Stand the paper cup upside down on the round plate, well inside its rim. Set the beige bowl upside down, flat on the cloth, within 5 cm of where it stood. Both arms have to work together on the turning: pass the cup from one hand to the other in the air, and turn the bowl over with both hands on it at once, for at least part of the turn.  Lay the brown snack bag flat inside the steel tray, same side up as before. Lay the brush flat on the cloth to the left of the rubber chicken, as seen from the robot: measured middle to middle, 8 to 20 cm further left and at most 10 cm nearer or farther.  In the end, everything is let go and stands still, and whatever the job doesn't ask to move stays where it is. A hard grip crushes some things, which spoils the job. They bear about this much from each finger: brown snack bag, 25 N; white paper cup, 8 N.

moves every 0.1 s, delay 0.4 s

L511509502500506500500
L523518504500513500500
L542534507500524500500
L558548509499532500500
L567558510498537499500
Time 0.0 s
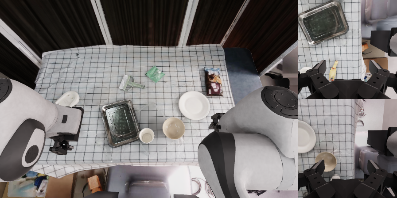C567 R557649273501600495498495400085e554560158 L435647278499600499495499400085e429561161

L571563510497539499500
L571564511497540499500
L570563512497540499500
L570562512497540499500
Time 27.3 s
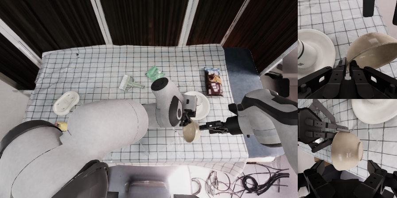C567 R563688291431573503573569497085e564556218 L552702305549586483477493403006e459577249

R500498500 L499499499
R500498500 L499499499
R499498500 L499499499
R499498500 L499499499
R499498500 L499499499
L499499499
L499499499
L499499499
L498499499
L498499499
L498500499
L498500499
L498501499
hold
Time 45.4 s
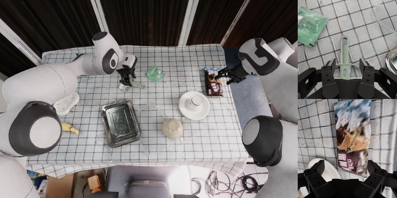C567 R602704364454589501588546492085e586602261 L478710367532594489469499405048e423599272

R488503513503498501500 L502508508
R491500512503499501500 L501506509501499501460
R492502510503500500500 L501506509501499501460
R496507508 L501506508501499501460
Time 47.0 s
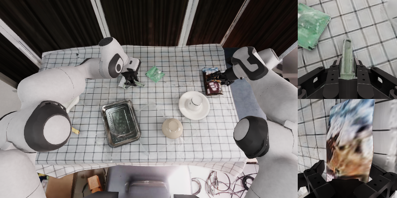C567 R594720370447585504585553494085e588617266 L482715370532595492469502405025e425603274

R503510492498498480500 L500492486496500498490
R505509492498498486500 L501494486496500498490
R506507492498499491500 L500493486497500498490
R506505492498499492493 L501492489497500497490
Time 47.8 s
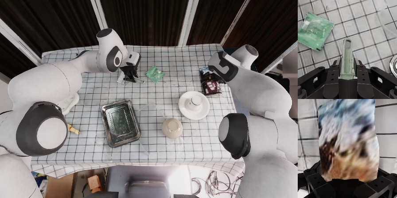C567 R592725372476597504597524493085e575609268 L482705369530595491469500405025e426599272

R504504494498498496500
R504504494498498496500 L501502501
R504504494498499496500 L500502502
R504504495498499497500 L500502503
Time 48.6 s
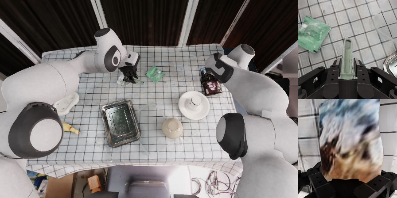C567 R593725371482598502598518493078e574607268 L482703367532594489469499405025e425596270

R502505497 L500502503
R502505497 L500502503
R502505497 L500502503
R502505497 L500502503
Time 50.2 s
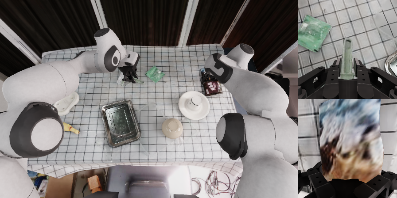C567 R593725371484599502598516494078e573607268 L481704367532594489469500405025e424597271

R502505497
R502497497500500500494
R502490497500500500494
R502480497500500500495
R502472498
R501474501
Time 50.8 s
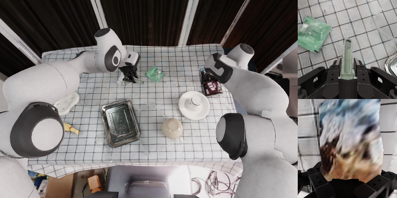C567 R593725371484599502598516494077e573607268 L482703367532594489468500405025e425597271

R500477502
R499484503
R498489503
R498491503
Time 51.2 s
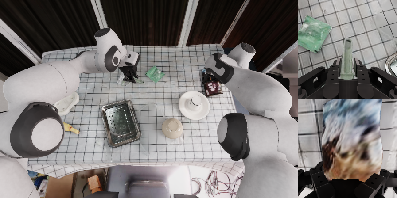C567 R594722369485599501599515494072e573605267 L482703367532594489468500405025e425597271

R499491504
R499491504500500501484
R499492504500500501484
R499495504500500501485
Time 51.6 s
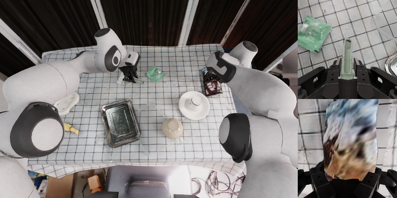C567 R594719369485599501599515494072e573602266 L482703367532594489468500405025e425597271

R500499504
R500503504
R500504503
R499504504
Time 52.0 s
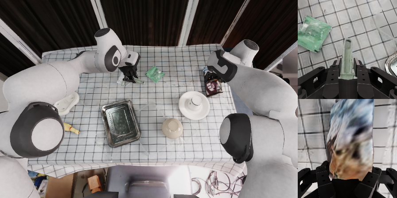C567 R593717369484599501599516494056e573601266 L482703367532594489469500405025e425597271

R499504504
R499504504
R500504503
R500504503
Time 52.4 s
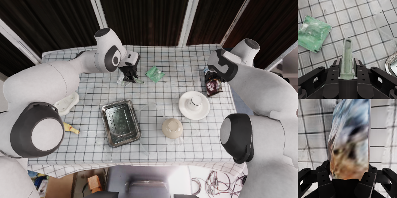C567 R594716369484599501599516494056e573601266 L482703367532594489469500405025e425597271

R500503502
R500502501
hold
hold
hold
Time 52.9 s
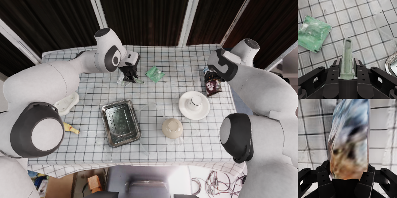C567 R593717370484599501599516494056e573602266 L482703367532594489469500405025e425597271

hold
R500501500501500500489
R500501500501500500489
R500501500501500500490
R502502498
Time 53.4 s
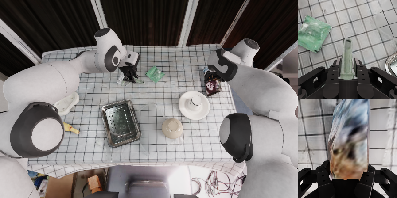C567 R593717370484599501599516494056e573602266 L482703367532594489469500405025e425597271

R503501498
R503501498
R502501498
R501501498
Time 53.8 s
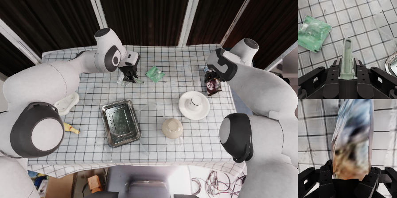C567 R593717370483599501598517494045e573602266 L482703367532594489469500405025e425597271

R500500497
R500500497
R499500497
R499500497
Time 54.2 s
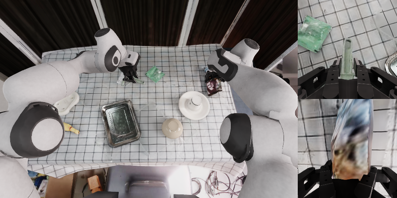C567 R593717370484599502598516494045e574602266 L482703367532594489469500405025e425597271

R499500497
R499500497
R499500497
R499500497
R499500497
R499500497
R499489497499500500495 L486498492
R499478497499500500495 L473497485
R498458496499500500495 L450494472500501501490
R496439495 L433491461
R482427487 L422488452501504500490
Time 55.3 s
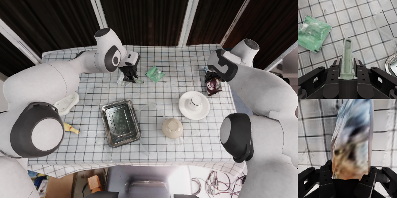C567 R594717371484599502598516494045e574602266 L482704367532594489469500405025e424596270

R468421479498498500500 L419486447501505500490
R445437466498496498500 L420486445501506499490
R426455455498494497500 L424487446501506499490
R414474446497492497500 L427489448502506499490
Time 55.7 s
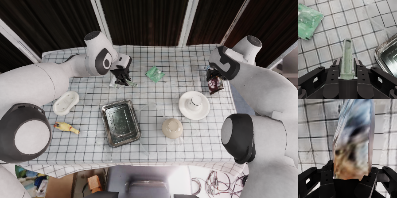C567 R594711372484599503598516494040e573599265 L468703362531594489471499404025e419590266

R411484443498492496500 L429491450502506500490
R414489442499492496500 L430492452502506500490
R418488444499493495500 L430493453502505499490
R420487445500493495500 L429495455502505499490
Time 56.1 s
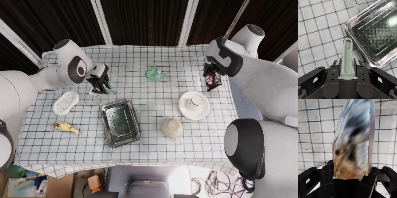C567 R580695367483599503599517497040e568586258 L442701347531594488469498405025e409579254

R421488446500493495500 L427496455502506499490
R422489447500493496500 L426498456502506499490
R423490448500493496500 L427499456502506499490
R424490450501493496500 L428501457501506499490
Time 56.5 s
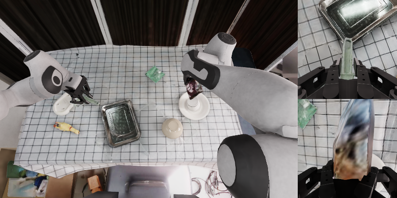C567 R553695354485599501599515505040e558575250 L418700333531594487467498406025e404572244

R424491452501493495500 L429502457501506499490
R424492453501493495500 L430504459500507499490
R424493455501493495500 L429506460500507499490
R425495456502493496500 L438515466500507499490
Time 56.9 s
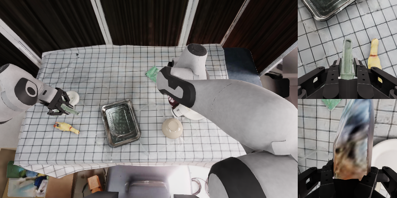C567 R530695343487599499599513511040e551570244 L396701321530594488466499406025e400568237

R425496457502493496500 L445525472500507500490
R426497458502493496500 L466538485499507499490
R425497459502493496500 L482549498500507499490
R427502462502492496500 L492545509500507499490
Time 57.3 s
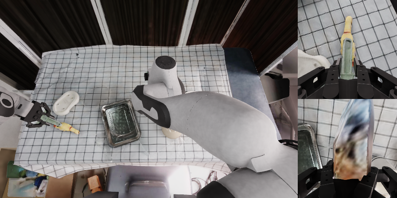C567 R502697328490599498598510518040e543567239 L371704305531594489466500406025e395568231

R429507465502492496500 L496537514501507499490
R444524475501494497500 L495523514500507500490
R457538486501497497500 L492512513500506501490
R475548499 L491505512500506501490
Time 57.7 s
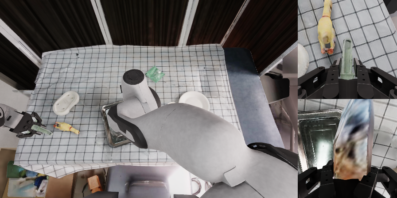C567 R478698315493600498596508525040e536567236 L361711296531594488465499406025e390571230

R487552507 L491503511500506501490
R494541512 L492504509500506501490
R496528513 L493505508500506501490
R495511512 L495505507500505500490
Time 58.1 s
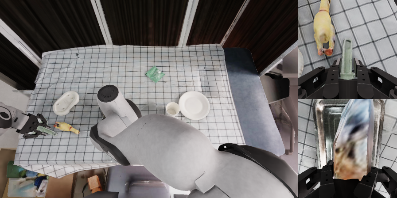C567 R462704304495600498595506531040e529570237 L362718297532594488464500407025e386575233

R496503509 L497505505500504500490
R497502507 L498504503
R497502507 L499503501
R497502507 L500503499
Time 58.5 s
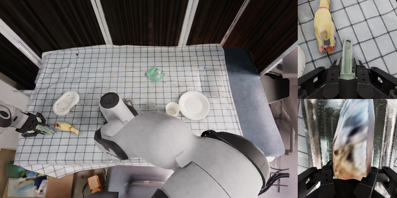C567 R460717304494600498595506531040e525576243 L361718299530594487462500408025e386575234

R497502507 L500503499
R497502506 L500503499
R498502504 L500503499
R499502503 L500502499
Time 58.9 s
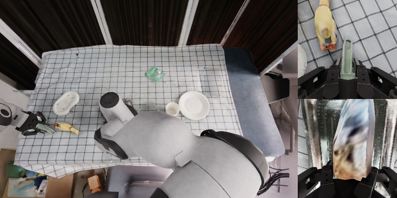C567 R460717304494600498595506531040e525577243 L360718300530594487459500409025e385576235

R500502501 L500502499
L500502499
R501502499 L500502499
R501501499 L500502499
